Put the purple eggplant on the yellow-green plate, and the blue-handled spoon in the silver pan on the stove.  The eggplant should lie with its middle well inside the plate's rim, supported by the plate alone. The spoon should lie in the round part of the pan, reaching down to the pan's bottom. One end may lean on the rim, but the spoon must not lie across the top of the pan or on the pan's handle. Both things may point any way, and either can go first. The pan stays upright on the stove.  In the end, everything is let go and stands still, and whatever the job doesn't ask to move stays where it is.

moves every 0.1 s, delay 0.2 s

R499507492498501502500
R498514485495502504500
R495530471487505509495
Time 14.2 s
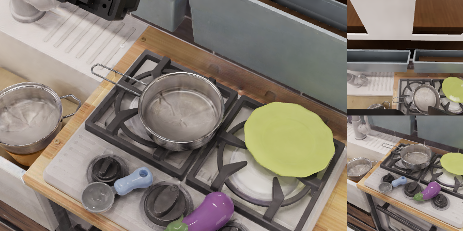C557 R484597348538567564586500449073

R494545458480509515495
R494556454474512519491
R494561455471514522495
R494569458469515524489
R495571458469516524500
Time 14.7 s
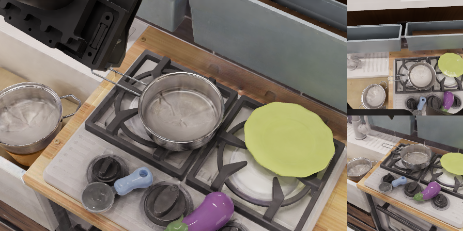C557 R482606335531583547582501442062

R494568462474513519493
R493565466479511516500
R493552475486507510500
R494542482491504506500
R494528486494503504500
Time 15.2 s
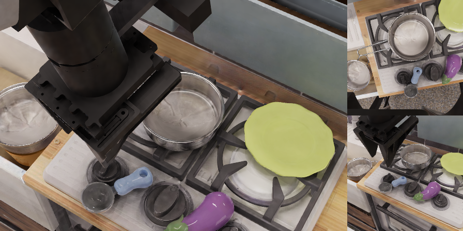C557 R480628323513598515572501430051

R494520487494502504500
R495515488494502504500
R495514489494502504500
R495514489494502504500
R495514489494502504500
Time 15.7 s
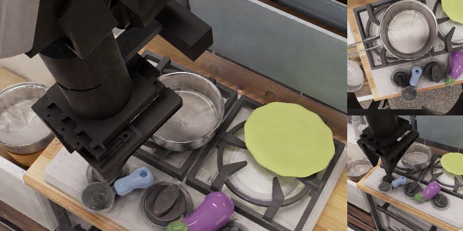C557 R480633321512598513571501429051

R495512491495502503500
R497507494497501502500
R499503497
R499502499
hold
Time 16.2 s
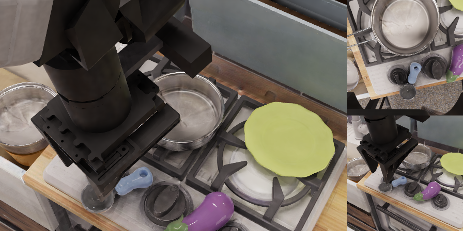C557 R479637319509599509570500428051

hold
hold
hold
R501507501500502500500
R502514502500504500500
R501518501500504500500
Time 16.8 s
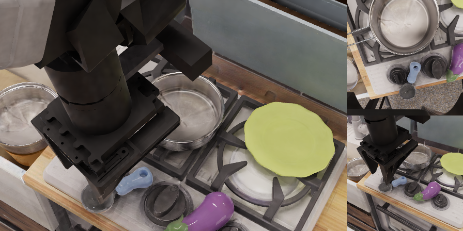C557 R479637319509599508569500428051

R500517499500504501500
R500514499500503500500
R501511500
R500509500
R500508500
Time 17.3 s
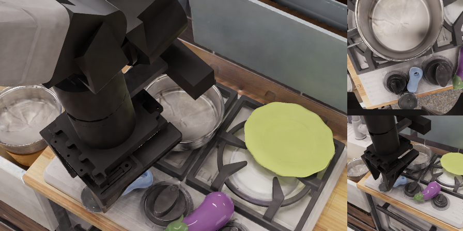C557 R479644319510599508566500425051

R500508500
R501508500
R500507500
R500504500
hold
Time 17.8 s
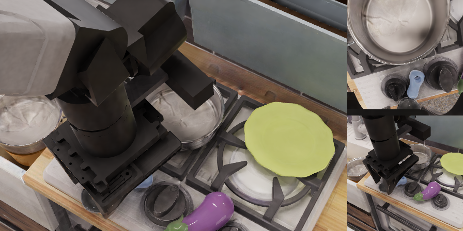C557 R479648319510599508566500425051

hold
hold
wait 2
R501499500500501500460
R501499500500501500460
R501499500500500500463
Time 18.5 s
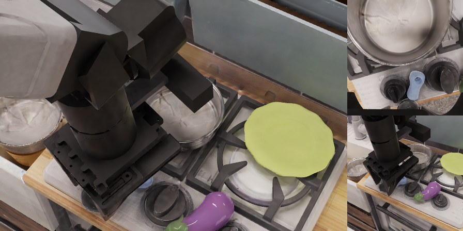C557 R479649319510599508566500425036

R501499500500500500469
R501499500500500500469
R501499500500500500469
R502488503
R503477505
R509456512504500496490
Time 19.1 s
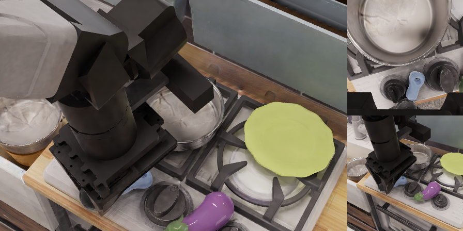C557 R479648319509599508565500424032

R516440520509500492490
R524441529514500486490
R529447535518500482490
R537465543520500479490
R545477550521500477490
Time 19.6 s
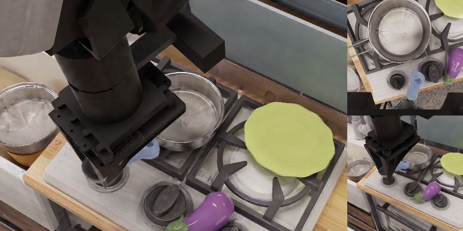C557 R483634322514598511565499424032

R543489548518500480490
R537500541513499485490
R522513526505499492490
R510521513
R501516504
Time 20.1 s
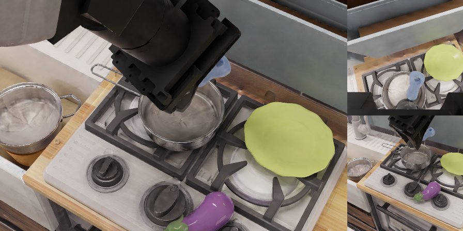C557 R502629341541584535564501423032

R497510501
R496504501
R497502501
R496502501
R497501501
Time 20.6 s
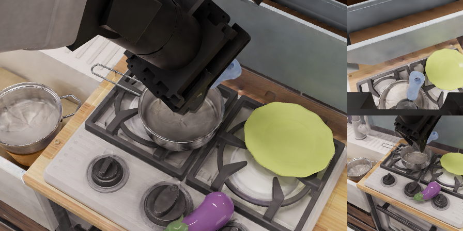C557 R504633343542584535563500423032

R498500501
hold
hold
hold
R499506501
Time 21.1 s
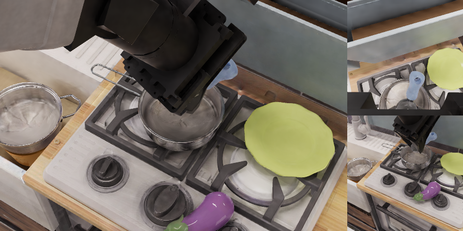C557 R503634343542584534564499424032

R498511501
R497514500
R497513499
R498511499
R499511499
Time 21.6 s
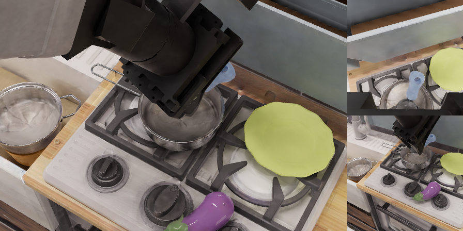C557 R503636343542583535565499424032

R499511500
R499511499
R499511499
R500508499
R500505499
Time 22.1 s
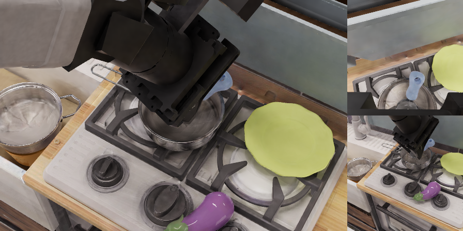C557 R503640343542583535565499424032

R500503500
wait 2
R500501500500501501515
R500501500500501501515
R500500500500501501514
hold
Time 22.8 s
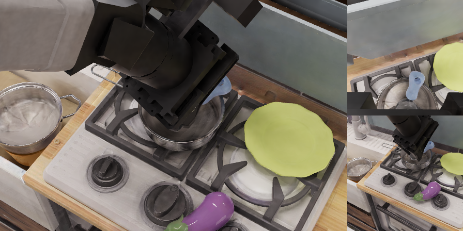C557 R503642343542584535565499424039

hold
hold
hold
hold
R503487503
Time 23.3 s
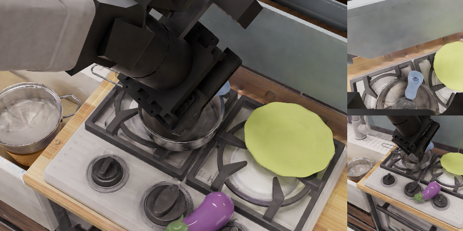C557 R502642343541584534565499424045

R505477505
R508466507503500498500
R509459507504500497500
R508465487504505497500
R509467471505510495500
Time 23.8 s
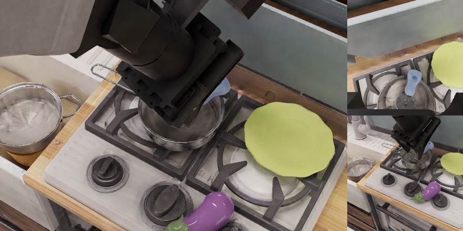C557 R502638342539587532565499424045

R511473449505519494500
R509485432503526495500
R506501429501526498500
R505509434501522498500
R503514455501513498500
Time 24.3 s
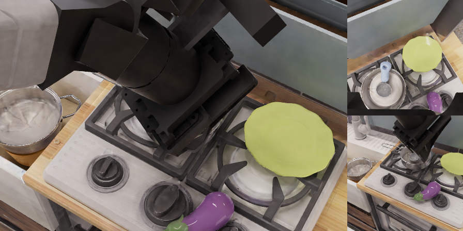C557 R504630327548584526549499413045

R502515473501506498500
R500509488
R499503493
R500498496
R500497497
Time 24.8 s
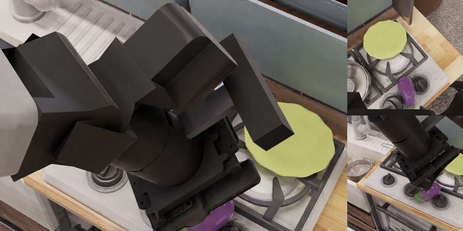C557 R505636312551584517534499406045

R500497497
R500497497
R500497498
R500498499
hold
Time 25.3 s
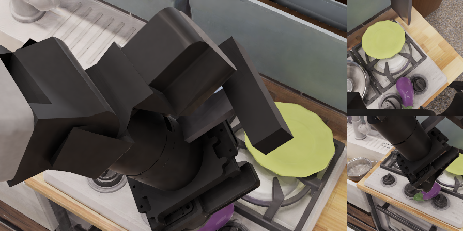C557 R505636311552584517534499406045

hold
hold
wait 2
R505505503
R510511505500499500500
R509519504
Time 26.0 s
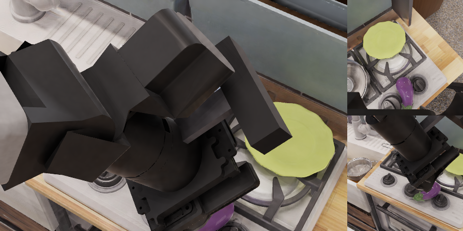C557 R505635311553583519535499406045

R504526501498499503500
R499526500497499504500
R499522500498499504500
R499518500498499503500
R498517499498499503500
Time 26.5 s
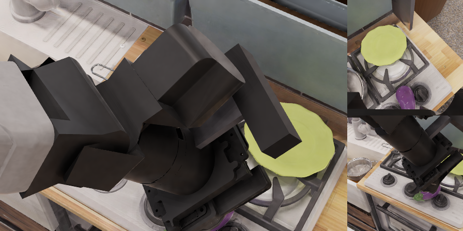C557 R509640313555581520535500406045

R498517499498499503500
R498518499498500503500
R497518498498500503500
R497516498498500504500
R497513498497500504500
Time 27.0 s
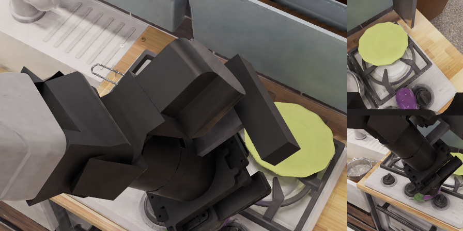C557 R509643313555581521536500407045

R498510499498500503500
R499508499
R499508499
R498508499498500502500
R499506499
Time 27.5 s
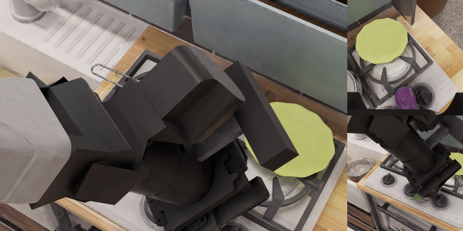C557 R509645313554582521536500407045

R499503500
hold
hold
hold
hold
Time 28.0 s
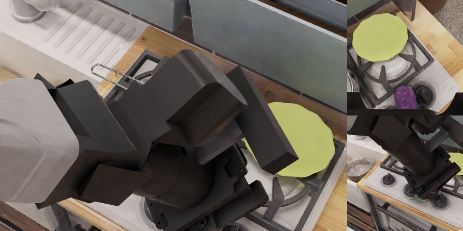C557 R509647313552583520536499407045

R500500500500500500460
R500500500500500500460
R500500500500500500469
R500500500500500500472
R500500500500500500473
R500500500500500500473
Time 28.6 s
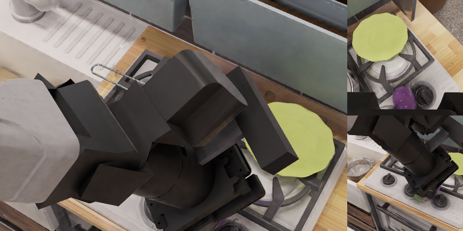C557 R509647313552583520536499407028

R505490501
R509480502
R515457507501495499490
R524437512503491497490
R531432520504484495490
R532437525505478494490
R534457534504471496490
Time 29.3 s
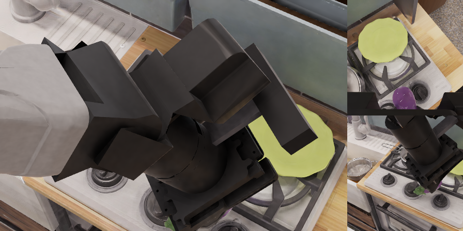C557 R510637313547586519540498409027

R536476540502467498490
R538492544502465499490
R537499545502464498490
R530511537503469498490
R524520530503475497490
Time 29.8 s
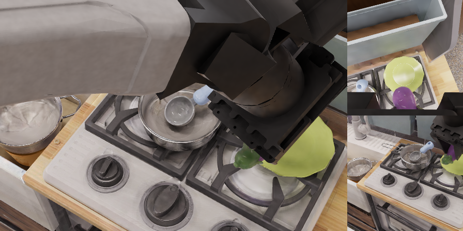C557 R525627327538585537569500428027

R515521519503484497490
R510517512503490497490
R506505506502495497490
R501503502501497500490
R498504500
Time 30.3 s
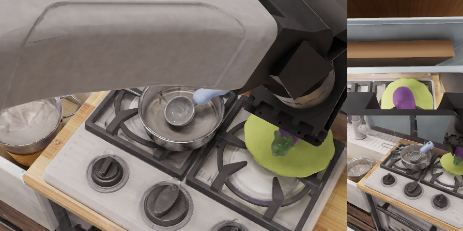C557 R533636335529583547585500447027

R498503500
R499503499
R499502499
R499502499
R499502499
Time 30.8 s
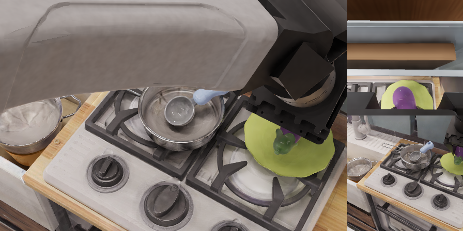C557 R533636336529583548586500448027

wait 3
R501503498
R501506498
R500509498
R500510499
R501509499
